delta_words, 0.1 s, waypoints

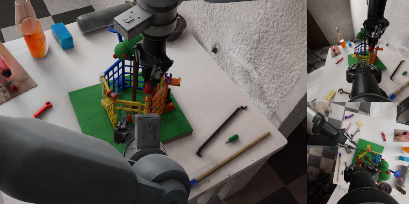R 37 589 468, 0 100 0, -68 0 74, 19. L -10 637 405, -16 59 79, 99 8 14, 17. Camera 845, 6 81 58, 100 -8 0

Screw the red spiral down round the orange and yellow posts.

R down 4 ccw 1 close 10 L right 1 down 1 tipaway 0 open 1
